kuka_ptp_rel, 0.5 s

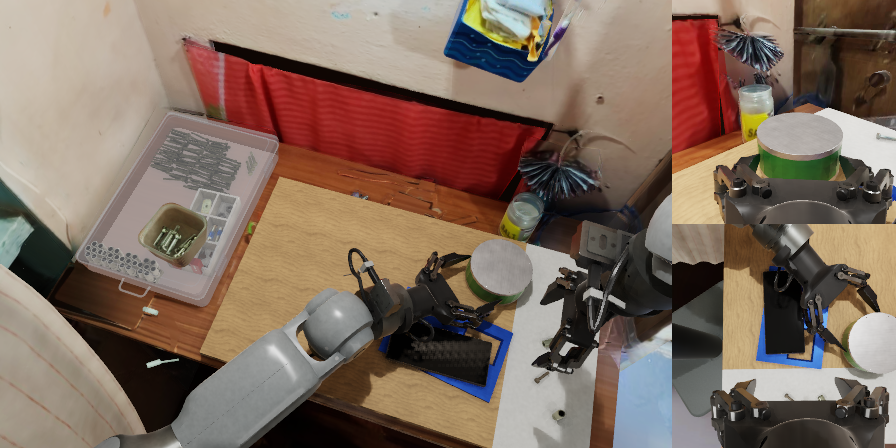R joints -51 -58 13 129 86 -30 -44, 289 -302 184, 10 14 -99, 84 -55 0, 89. L joints 15 -77 42 -87 -39 22 13, 428 -311 61, 18 -93 -31, -98 -19 1, 89. Camera 123 27 896, 49 -14 -86, -27 -96 0

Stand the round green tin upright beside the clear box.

L: PTP_REL {A1 -0.05, A2 0.08, A3 -0.03, A4 -0.15, A5 -0.05, A6 -0.02, A7 0.07}
L: GRIP(49.6)
